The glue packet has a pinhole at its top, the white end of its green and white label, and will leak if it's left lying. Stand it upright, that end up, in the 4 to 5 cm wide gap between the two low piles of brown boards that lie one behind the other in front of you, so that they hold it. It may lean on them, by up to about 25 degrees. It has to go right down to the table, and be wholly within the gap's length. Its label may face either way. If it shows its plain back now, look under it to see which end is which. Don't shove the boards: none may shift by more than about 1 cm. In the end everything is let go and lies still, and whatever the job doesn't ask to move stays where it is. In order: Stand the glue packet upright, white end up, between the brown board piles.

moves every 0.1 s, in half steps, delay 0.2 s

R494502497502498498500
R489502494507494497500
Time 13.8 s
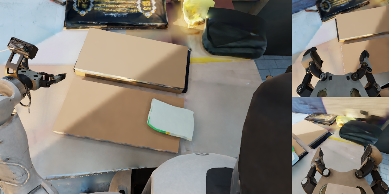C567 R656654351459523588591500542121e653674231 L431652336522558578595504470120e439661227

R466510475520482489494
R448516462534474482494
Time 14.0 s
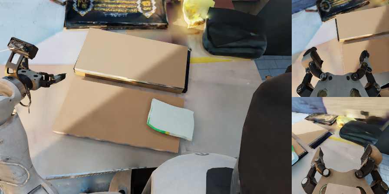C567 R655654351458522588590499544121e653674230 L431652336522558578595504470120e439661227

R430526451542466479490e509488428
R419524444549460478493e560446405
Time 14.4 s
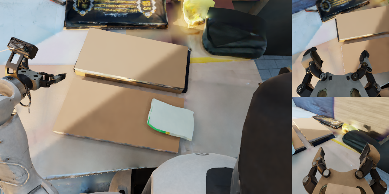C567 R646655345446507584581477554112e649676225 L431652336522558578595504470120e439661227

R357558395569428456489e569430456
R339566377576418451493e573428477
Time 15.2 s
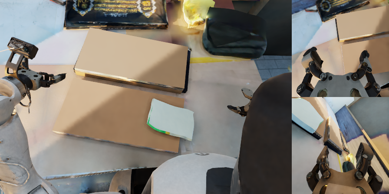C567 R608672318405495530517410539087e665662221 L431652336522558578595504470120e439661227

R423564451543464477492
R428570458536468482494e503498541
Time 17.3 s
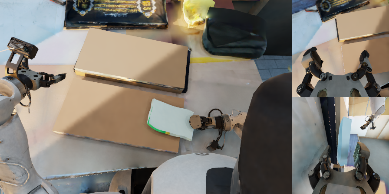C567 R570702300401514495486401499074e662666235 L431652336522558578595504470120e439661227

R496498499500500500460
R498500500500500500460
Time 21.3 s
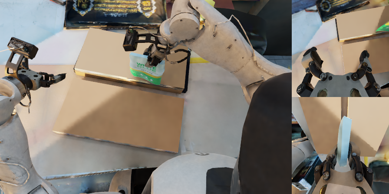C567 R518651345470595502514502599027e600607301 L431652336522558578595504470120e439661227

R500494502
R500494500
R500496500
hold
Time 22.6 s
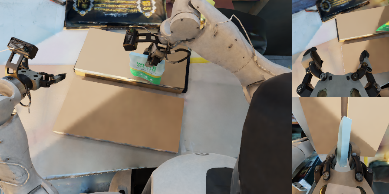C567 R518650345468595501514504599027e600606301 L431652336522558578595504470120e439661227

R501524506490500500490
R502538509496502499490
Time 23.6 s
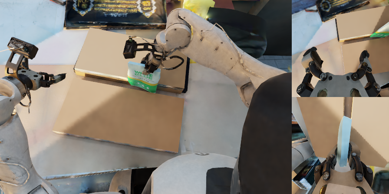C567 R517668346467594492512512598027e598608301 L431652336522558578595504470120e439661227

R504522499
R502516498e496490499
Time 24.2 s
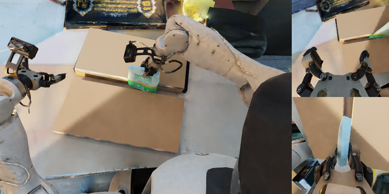C567 R518673346467594492512513598027e598608301 L431652336522558578595504470120e439661227

hold
R498502500500500500540
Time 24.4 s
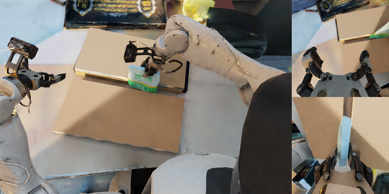C567 R518673346467594492512513598027e598608301 L431652336522558578595504470120e439661227

R498500500500500500540
R500502500500500500537
R502502500500500500518
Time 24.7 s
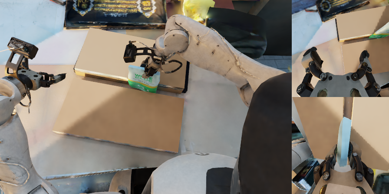C567 R517673346467594492512513598053e598608301 L431652336522558578595504470120e439661227

R502502500500500500505
hold
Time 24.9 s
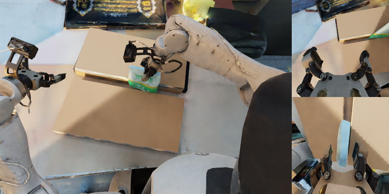C567 R517673346467594492512513598067e598608301 L431652336522558578595504470120e439661227

hold
hold
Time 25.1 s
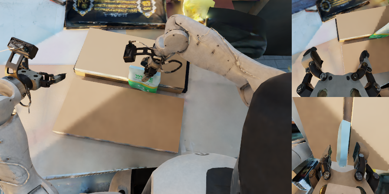C567 R517673346467594492512513598070e598608301 L431652336522558578595504470120e439661227

R504492499
R509480498
R516446499
R523420498
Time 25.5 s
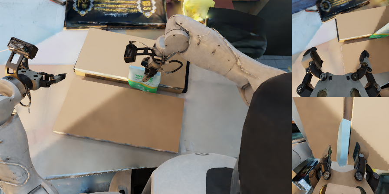C567 R518672346467594492512513598070e599608301 L431652336522558578595504470120e439661227

R522398500
R522390500e510438488
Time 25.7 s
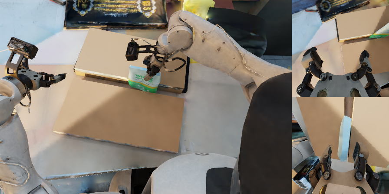C567 R520666345467594491512513598070e601605301 L431652336522558578595504470120e439661227

R514416501e503446486
R513448506
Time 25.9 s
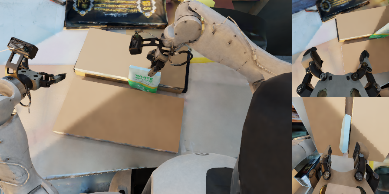C567 R522653344466594490511514598070e603598300 L431652336522558578595504470120e439661227

R508480503
R501492504
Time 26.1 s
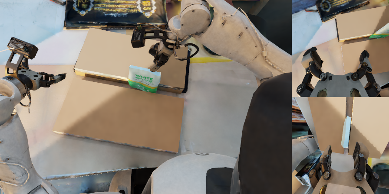C567 R523648344467594492512513598070e603595299 L431652336522558578595504470120e439661227

R502498502
hold
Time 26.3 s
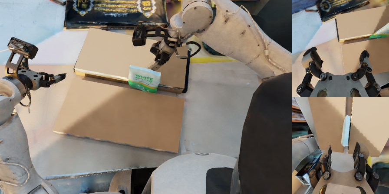C567 R524647345467594492512513598070e604594299 L431652336522558578595504470120e439661227

hold
hold
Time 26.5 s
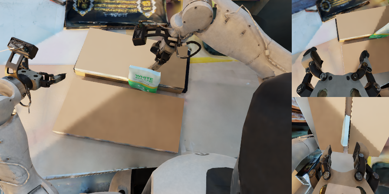C567 R524647345467594492512512598070e604594299 L431652336522558578595504470120e439661227

hold
hold
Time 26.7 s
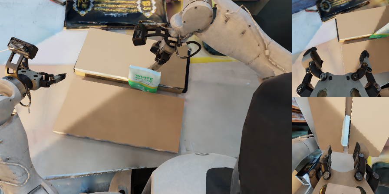C567 R524647345467594492512513598070e604594299 L431652336522558578595504470120e439661227

hold
hold
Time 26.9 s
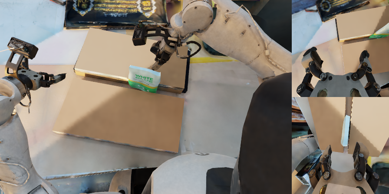C567 R524647345467594492512513598070e604594299 L431652336522558578595504470120e439661227

hold
hold
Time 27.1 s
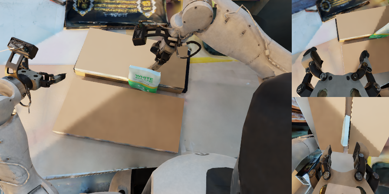C567 R524647345467594492512513598070e604594299 L431652336522558578595504470120e439661227

hold
hold
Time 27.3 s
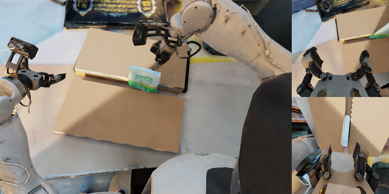C567 R524647345467594492512513598070e604594299 L431652336522558578595504470120e439661227

hold
hold
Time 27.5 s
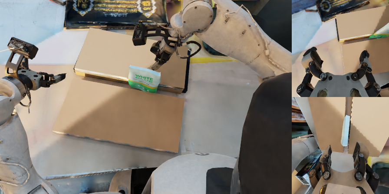C567 R524647345467594492512513598070e604594299 L431652336522558578595504470120e439661227

done
